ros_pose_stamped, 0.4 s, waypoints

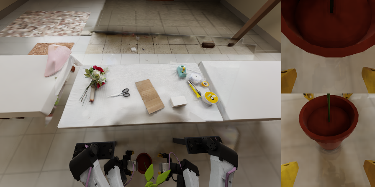R -141 -85 165, 6 76 -65, 100 -9 -1, 94. L -121 121 116, -3 -61 -79, -100 5 0, 93. Camera 65 72 971, 45 -5 -89, -4 -100 3
right_pose: {position: {x: -0.1415, y: -0.0849, z: 0.1647}, orientation: {x: -0.673, y: -0.609, z: -0.307, w: 0.288}}
right_gripper: {position: 0.0937}
left_pose: {position: {x: -0.1209, y: 0.1207, z: 0.1158}, orientation: {x: 0.652, y: -0.687, z: 0.224, w: 0.232}}
left_gripper: {position: 0.0932}

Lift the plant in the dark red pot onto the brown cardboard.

right_pose: {position: {x: -0.1386, y: -0.0600, z: 0.1348}, orientation: {x: -0.661, y: -0.628, z: -0.296, w: 0.285}}
right_gripper: {position: 0.0943}
left_pose: {position: {x: -0.1209, y: 0.1207, z: 0.1158}, orientation: {x: 0.652, y: -0.686, z: 0.223, w: 0.233}}
left_gripper: {position: 0.0941}
